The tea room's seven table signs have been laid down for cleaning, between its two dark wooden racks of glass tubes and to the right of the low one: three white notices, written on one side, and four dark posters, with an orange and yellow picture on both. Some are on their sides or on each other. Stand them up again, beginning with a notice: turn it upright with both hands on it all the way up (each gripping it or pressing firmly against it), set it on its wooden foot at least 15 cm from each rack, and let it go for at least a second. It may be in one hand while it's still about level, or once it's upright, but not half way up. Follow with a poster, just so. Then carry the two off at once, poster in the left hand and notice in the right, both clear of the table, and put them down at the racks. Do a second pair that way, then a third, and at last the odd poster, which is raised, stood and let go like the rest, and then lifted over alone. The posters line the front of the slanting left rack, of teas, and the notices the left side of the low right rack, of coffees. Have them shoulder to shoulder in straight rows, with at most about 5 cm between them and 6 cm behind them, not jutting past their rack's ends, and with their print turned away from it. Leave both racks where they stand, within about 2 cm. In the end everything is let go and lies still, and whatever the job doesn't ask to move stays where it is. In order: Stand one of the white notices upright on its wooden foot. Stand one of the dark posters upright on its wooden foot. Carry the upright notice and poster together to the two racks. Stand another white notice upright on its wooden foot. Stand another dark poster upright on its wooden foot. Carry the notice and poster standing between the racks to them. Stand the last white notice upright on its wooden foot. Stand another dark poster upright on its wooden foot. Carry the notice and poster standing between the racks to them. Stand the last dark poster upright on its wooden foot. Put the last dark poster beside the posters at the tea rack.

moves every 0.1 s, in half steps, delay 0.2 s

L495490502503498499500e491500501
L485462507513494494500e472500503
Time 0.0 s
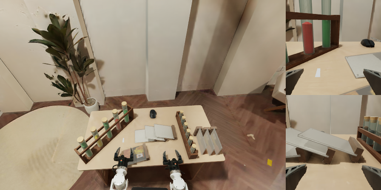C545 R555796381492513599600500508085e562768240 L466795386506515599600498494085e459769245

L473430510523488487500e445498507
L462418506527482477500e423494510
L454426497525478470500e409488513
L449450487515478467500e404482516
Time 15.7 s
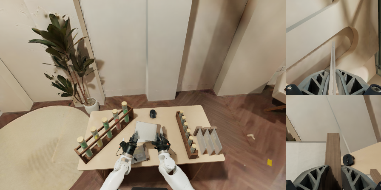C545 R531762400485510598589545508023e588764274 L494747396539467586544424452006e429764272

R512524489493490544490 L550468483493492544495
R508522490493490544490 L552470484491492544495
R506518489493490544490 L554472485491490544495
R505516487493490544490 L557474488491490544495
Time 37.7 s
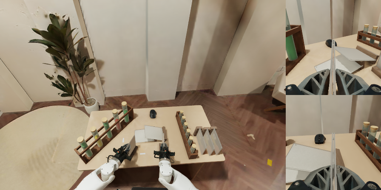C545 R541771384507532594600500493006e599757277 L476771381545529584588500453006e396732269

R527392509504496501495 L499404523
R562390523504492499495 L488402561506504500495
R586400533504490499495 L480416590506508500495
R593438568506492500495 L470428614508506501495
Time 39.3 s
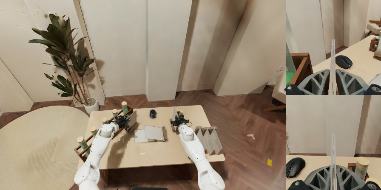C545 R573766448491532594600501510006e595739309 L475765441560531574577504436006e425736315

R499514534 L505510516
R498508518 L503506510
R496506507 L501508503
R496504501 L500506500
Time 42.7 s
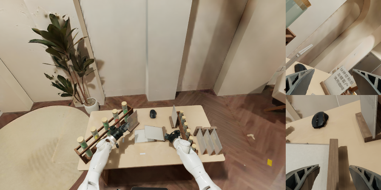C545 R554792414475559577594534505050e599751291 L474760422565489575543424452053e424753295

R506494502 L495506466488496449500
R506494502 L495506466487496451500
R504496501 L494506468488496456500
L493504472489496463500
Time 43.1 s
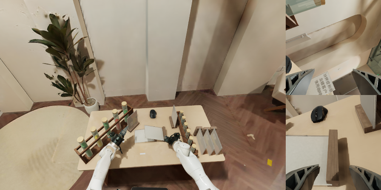C545 R554794411475559576594534504050e599752289 L474762415557476578513409462053e429760287

L494500485494496479500
L494496498500498494500
L492492504
L492492506
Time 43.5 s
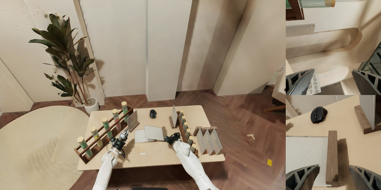C545 R554794412475559577594534504050e599752289 L474764410550470581495405468053e432764281

L492492506
L492490504
L495494502
L497496503
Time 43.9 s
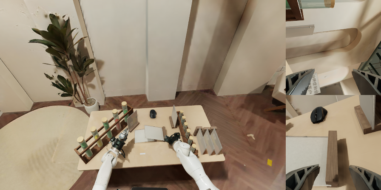C545 R554794412475559577594534504050e599752289 L473764410550470581495405468053e433764281

L497498501
hold
hold
hold
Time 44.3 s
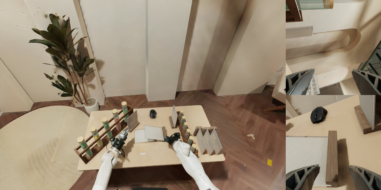C545 R554794412475559577594534504050e599752289 L473763410550469581495406467053e433764281

R493518521
R486536542
R476546553499502502500
R477546556
R480540546
R487532538
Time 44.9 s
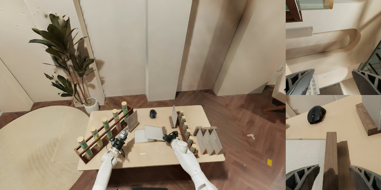C545 R552801420475559577594535503050e593753295 L473763410550469581495406467053e433764281

R492518523498498499460
R494508511498498499460
R496502505501500498464
R494504500500500500478
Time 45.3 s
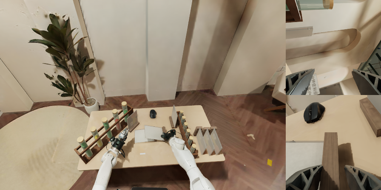C545 R550806426475559577594535503030e587752302 L473763410550469581495406467053e433764281

R494504500500498500478
R494504500500498500478
R494504498
R494504498
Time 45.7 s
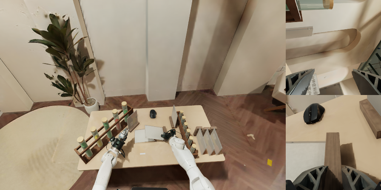C545 R550805427475559577594535503023e586751302 L473763410550469581495406467053e433764281

R494504498
R496502499
R499502497
R499502497
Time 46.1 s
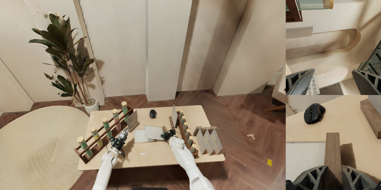C545 R550805427475559577594535503023e586751302 L473763410550469581495406467053e433764281

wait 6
R506480496
R510460491
R505422480508506494490
R496390473516510491490
R465380454523514482490
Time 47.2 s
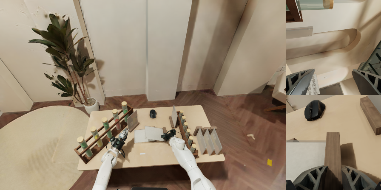C545 R550803423477561576595532502023e589752300 L473763410550469581495406467053e433764281

R454384442530520474490
R433390431532518473490 L515518482500500500485
R428398427532518473490 L528538461500500500485
R435410436529516478490 L541554448498500499491
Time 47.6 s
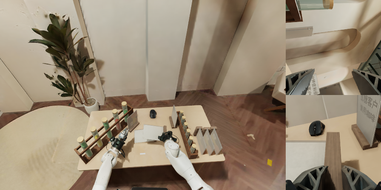C545 R546783413498551586599515493023e590756292 L473763410549469581495406467050e433764281

R443424445524514481490 L541554448
R470452471514508490490 L527532469
R484478492 L512514489
R504488506
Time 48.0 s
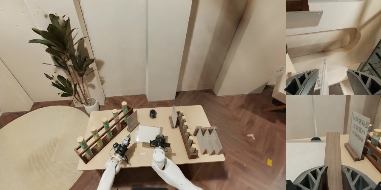C545 R535769400516535592599499483023e583761289 L479772401549469581494406467039e435766275

R504488506
R504488506
R504488506
R503490503
R501494503
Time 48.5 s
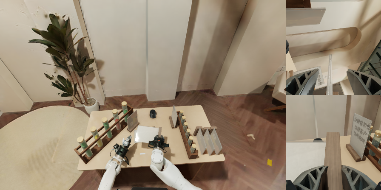C545 R534768399516534593599499483023e582761289 L480773401549469581494406467039e435767274

hold
hold
hold
hold
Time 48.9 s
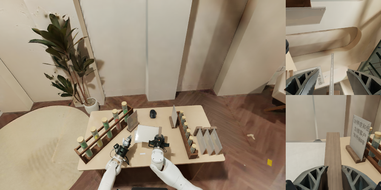C545 R534767400516534593599500483023e582761290 L480773401549469581494406467039e436767274

L526500505
L554500510
L570496511
L566494512
L539494509500500500462
L515498507500500500462
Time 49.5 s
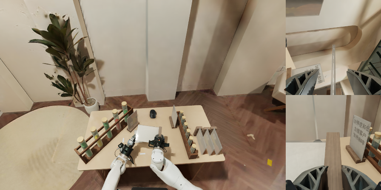C545 R534767400516534593599500483023e582761290 L490772402549469581495406467039e440768276

L499502504499500502476
L499502502498500499495
L499502502498500499495
L499502502499500502495
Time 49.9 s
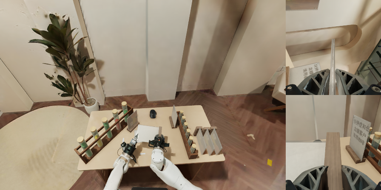C545 R534767400516534593599500483023e583761289 L494771403549468581494406467006e442768277

R510508495502498513490 L508490494501500515495
R520514490504498527490 L518476489504498527495
R527520484507496536490 L528468480505496535495
R529522482507496542490 L534464476507496542495
R528524480506496544490 L539462473506498544495
R525522481506496544490 L541460474506498544495
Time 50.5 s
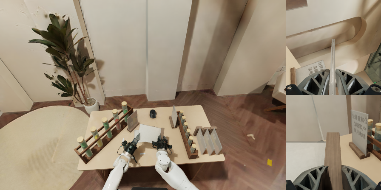C545 R539770399508533594597521485023e589761282 L498766401553477581515408464007e439767275

R524520481506496544490 L545462473506496544495
R521520482505496546490 L548462472506496544495
R517518482505496546490 L551462473505498546495
R516516484508496545490 L553464474505498546495
